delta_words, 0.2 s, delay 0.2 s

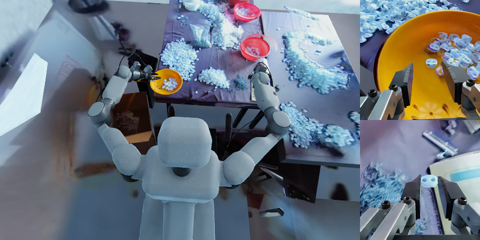R 562 1111 941, 22 74 63, 94 1 -35, 23. L -150 1099 943, 66 62 43, 54 1 -84, 35. Camera 1174, 1 89 46, 100 -1 0

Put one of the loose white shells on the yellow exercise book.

R right 71 up 3 near 27 cw 7 tipright 1 close 23 L right 0 tipaway 0 open 1
